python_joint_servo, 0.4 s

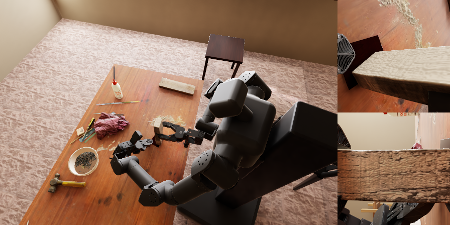R joints -39 -31 99 -115 150 11 79, 385 58 148, 97 26 -1, -26 97 1, 63. L joints -35 29 -36 -64 0 -13 -88, 420 100 18, -27 -74 -61, -94 35 -1, 0. Camera 49 486 1167, 28 -47 -84, -86 -51 -1
right.servo_j([-0.673, -0.549, 1.727, -2.005, 2.613, 0.184, 1.387])
right.gripper.move(0.063)
left.servo_j([-0.603, 0.499, -0.620, -1.114, -0.005, -0.233, -1.533])
left.gripper.move(0.000)

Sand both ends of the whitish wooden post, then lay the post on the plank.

right.servo_j([-0.801, -0.818, 1.653, -2.325, 2.256, 0.046, 1.328])
right.gripper.move(0.022)
left.servo_j([-0.627, 0.531, -0.688, -1.128, 0.038, -0.209, -1.501])
